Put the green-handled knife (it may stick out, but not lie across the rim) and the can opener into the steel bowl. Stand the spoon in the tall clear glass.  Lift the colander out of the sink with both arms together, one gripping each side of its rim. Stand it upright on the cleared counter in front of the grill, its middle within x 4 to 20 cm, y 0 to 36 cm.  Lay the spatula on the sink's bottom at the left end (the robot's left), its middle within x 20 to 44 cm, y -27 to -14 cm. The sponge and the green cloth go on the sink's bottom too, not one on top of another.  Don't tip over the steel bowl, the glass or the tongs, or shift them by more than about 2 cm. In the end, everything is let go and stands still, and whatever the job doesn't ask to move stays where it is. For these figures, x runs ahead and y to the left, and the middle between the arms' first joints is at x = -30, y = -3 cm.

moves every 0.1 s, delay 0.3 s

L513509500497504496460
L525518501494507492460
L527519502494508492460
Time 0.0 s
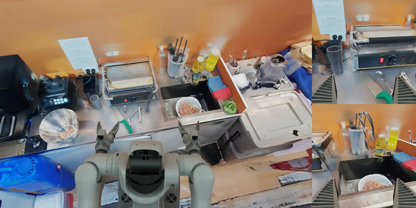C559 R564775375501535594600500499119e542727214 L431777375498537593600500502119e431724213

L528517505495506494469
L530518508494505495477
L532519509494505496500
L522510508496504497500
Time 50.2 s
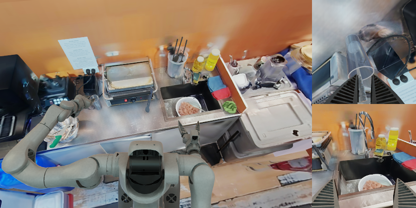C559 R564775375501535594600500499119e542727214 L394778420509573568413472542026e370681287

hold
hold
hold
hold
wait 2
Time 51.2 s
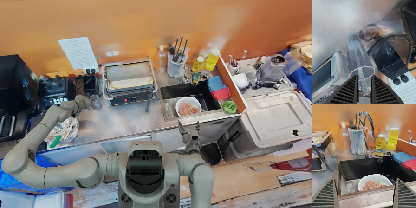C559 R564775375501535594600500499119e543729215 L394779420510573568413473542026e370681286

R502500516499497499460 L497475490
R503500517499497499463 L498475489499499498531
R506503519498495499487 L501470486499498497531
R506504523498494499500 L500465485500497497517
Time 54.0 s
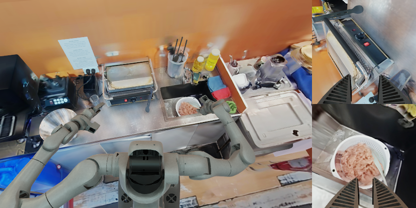C559 R597814421486591540581487557028e614739308 L421759392528555579451579462056e376682247

R513500522495496495500 L505497498498488485500
R512501522495496495500 L505497499498488485500e504513490
R511504520494495495500 L504496501498488485500e503515492
R510504519494495495500 L502495502498488485500
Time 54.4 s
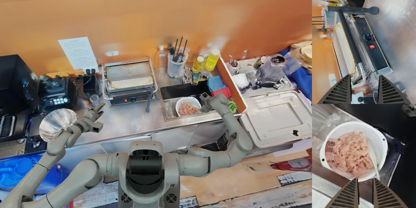C559 R604819425492596528576487563028e612736320 L424759390526553581477585452056e378685244

R505498516498497497500 L500496502499493491500
R503499514498498497500 L500496503500494493500
R507507509495497496500 L501497502499493491500
R505505510496497497500 L501496502499493491500
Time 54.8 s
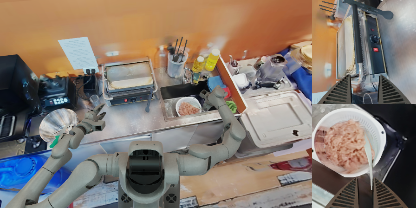C559 R608822429498598520572488568028e606734331 L425759390524551582501585447056e379689241

R501499510 L500495503500496495500
R501501507498498499500e495492511 L500496503500497496500
R503504504497498498500e494491513 L500497503500496495500
R503497511499499499500 L501497502500496495500
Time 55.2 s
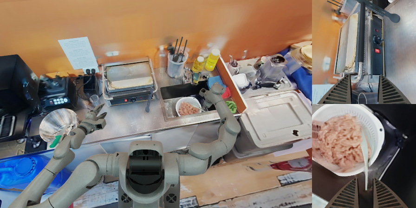C559 R611825432501599514569489571028e602733338 L425759390523551583514583446056e379692241

R501499509499498499500 L501496502500497495500
R501502505 L500496502500497496500
R502502505498498498500 L499496503500496496500
R503502504498498498500 L500497503500497496500
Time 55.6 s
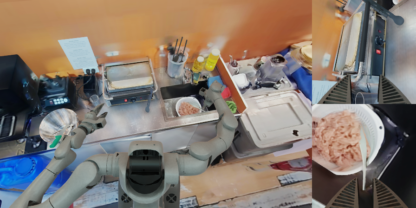C559 R613827432503599510568490573028e599731342 L426759390522551583522580445056e379693241

R499500505 L500497503
R500499502 L500497502
Re501495502 L499497502
L499497502
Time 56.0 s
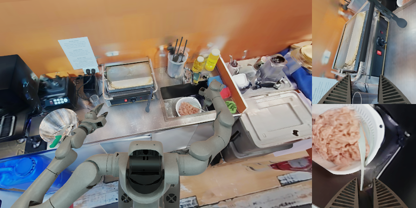C559 R614828434505600508566491574028e596731345 L426758391522551583528579445056e379694241

R500496504 L499497502
R500498503 L499497502
L499497502
L499498501
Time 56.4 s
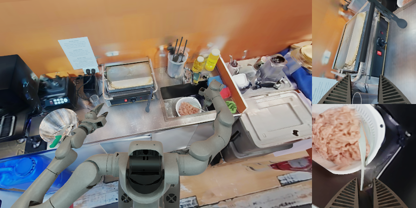C559 R614828433505600508566491575029e596730345 L426758391522551583528579445056e379695241

hold
hold
hold
hold
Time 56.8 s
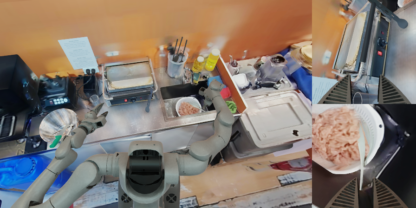C559 R614828434505600508566490575029e596731346 L426758391522550584528579445056e379695240

hold
R499515498499502500500
R498530495498504501500
R496526494498503501500
R497525496
R499530499
R498526497
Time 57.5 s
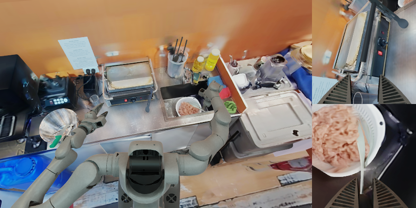C559 R614835433505600507568492572029e591733348 L426758391521550584528579445056e379695240

R496516498
R498507499500500500471
R498503499500500500471
R500502497499501500487
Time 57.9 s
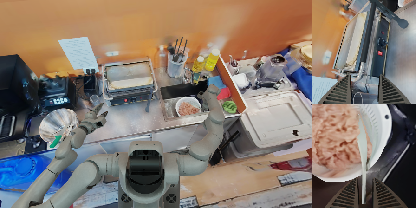C559 R614843433505600507569492572029e585736349 L426758391522550584528579445056e379695240

R502502497499501500488
R500501499500500500488
R497487501502499504490
R496474501504499507490
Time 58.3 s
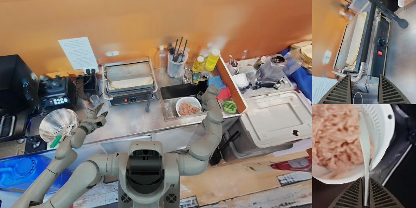C559 R614844433505600506569492572012e585736349 L426758391522550584528579445056e379695240

R500467499504499508490
R500468498504498508490
R502481498502499504490
R503495496
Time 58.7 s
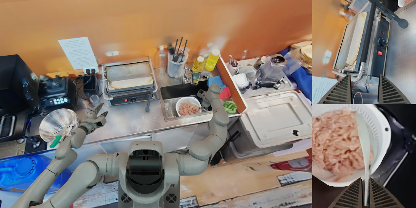C559 R610835435496599512567494574012e593734346 L426758391522550584528579446056e379695240

R501501496
R502501496
R502502496
R502502497
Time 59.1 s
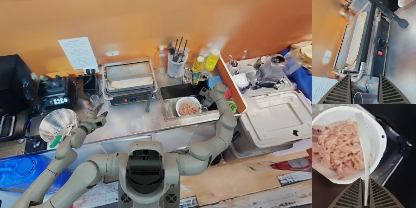C559 R610830436492599514566494575012e599732342 L426758391522550584528579446056e379695240

R502502497
R501502497
R500501497
R500501497
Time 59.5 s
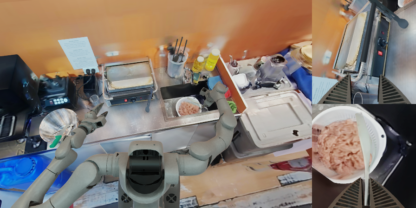C559 R610830436493599514567494574012e599732342 L426758391522550584528579446056e379695240

R501501497
R502501497
R502502497
R502502497
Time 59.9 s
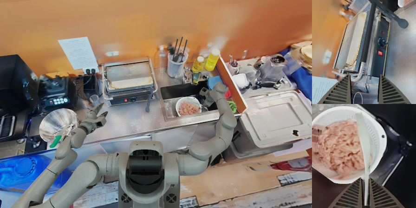C559 R610830436492599514567495574012e600732341 L426758391522550584528579446056e379695240

R487503494503502504490
R472503491508503509490
R477506486507503508490
R481510482503504504490
R473508486503505504490
R467507487503505505490
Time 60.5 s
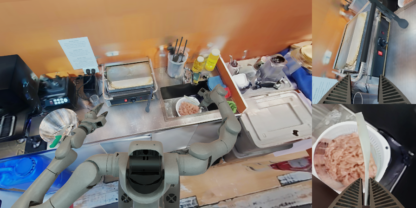C559 R600830435483596523569494572012e605734334 L426758391522550584528579446056e379695240

R468508486501505504490
R468508487499506502490
R466506490498506501490
R462505492497507501490
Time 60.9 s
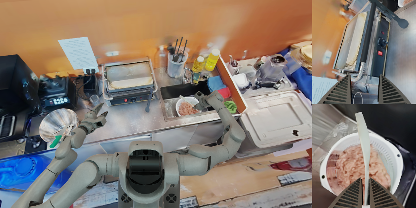C559 R588831432479593530574496567012e607737327 L426758391522550584528579446056e379695240

R461504493496507501490
R461505493496507500490
R460504494495507500490
R458504493493508500490
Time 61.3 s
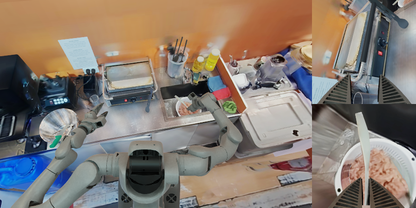C559 R574832430481594529581498559012e602742329 L426758391522550584528579446056e379695240

R459502495493508499490
R463502501494508498490
R469501506495509497490
R470501507496508497490
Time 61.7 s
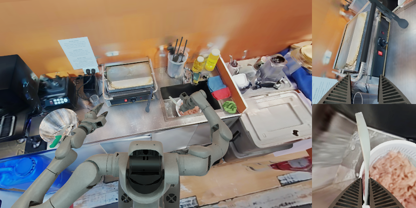C559 R557835427484596522587503550012e592746336 L426758391522550584528579446056e379695240

R480515505497504498490
R489529502
R495531502e497500502
R497518502e502496502
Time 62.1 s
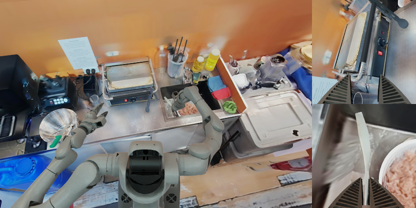C559 R547838427490598517591503540012e583744345 L426758391522550584528579446056e379695240

R501511507
R502513505
R501516502
R500514501
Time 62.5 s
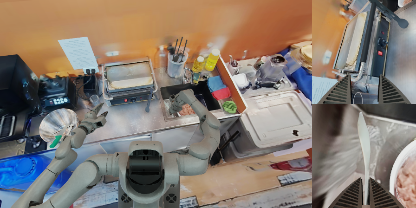C559 R545848427489598517592503540012e581744346 L426758391522550584528579446056e379695240

R500511500
R500509499e501496502
R500509499e502496503
R503502506
